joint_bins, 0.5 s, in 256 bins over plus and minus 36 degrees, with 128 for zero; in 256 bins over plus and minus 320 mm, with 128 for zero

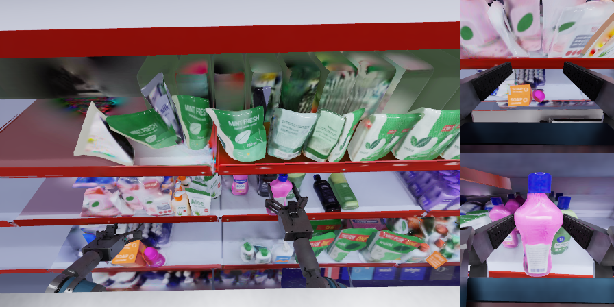R joints 83 -100 -95 -81 26 -6 -36, 536 -183 195, 98 5 -18, 5 -100 0, 80. L joints -59 -92 105 -118 24 41 -19, 456 386 67, 76 0 -65, 0 -100 0, 92. Torso joints 110. Base. Camera 49 -1 848, 71 0 -71, -1 -100 -1

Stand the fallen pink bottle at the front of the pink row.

171 106 105 208 92 73 148 210 128 128 128 128 128 128 128 252 128 128 128 128
